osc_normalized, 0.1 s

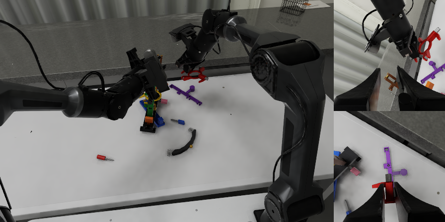R 479 -149 146, 36 21 -91, 56 -83 3, 11. L 383 -46 233, 80 -60 -8, -35 -36 -86, 24. Camera -172 -31 582, 72 -4 -70, -9 -99 -4

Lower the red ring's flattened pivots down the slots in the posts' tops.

[0.000, 0.000, 0.000, 0.000, 0.000, 0.000, 1.00, 0.003, 0.016, -0.005, -0.013, 0.041, 0.002, 0.47]
